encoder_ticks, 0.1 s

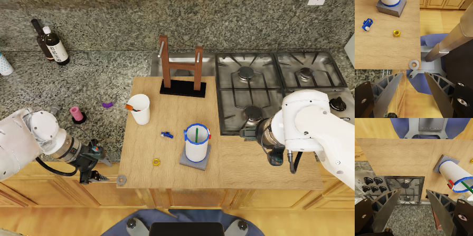R joints 89 -35 -56 -122 14 -43 69, 377 -212 244, 43 0 -91, -1 100 -1, 59. L joints -78 -55 105 -108 -74 -15 -60, 317 264 88, -3 -43 -90, -100 -1 4, 49. Camera -3 -2 877, 57 4 -82, 3 -100 -3
3062,1654,1407,660,2205,1555,2836,59,1162,1419,3245,821,1204,1874,1364,49

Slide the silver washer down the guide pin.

3062,1654,1406,660,2205,1555,2836,60,1191,1423,3238,800,1217,1877,1412,50
